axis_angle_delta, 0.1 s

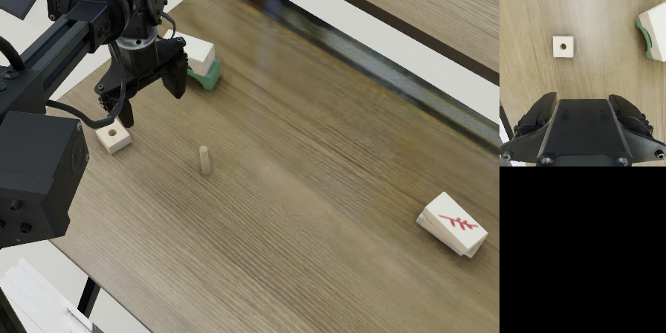R 268 168 107, -1 2 -100, 98 -19 -1, 51. Camera 34 -156 617, 40 32 -86, 63 -78 0

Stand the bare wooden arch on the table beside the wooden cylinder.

position: 5.0 2.4 0.1; rotation: -0.05 0.00 1.00 12.5
